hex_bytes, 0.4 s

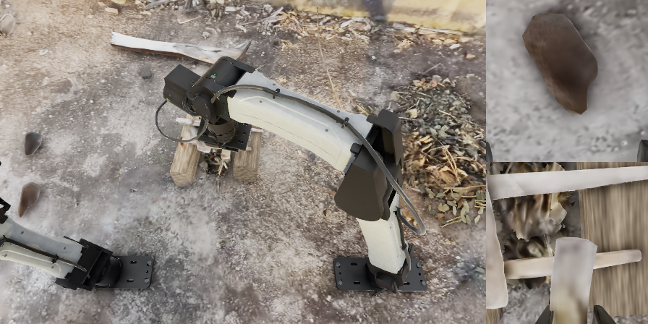R -38 561 345, 3 97 26, 97 3 -23, 21. L -573 609 223, 10 97 22, 92 0 -40, 76. Camera 711, -1 89 46, 100 1 0

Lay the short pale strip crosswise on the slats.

9887338F680F8057D2D6D800800800800800800395
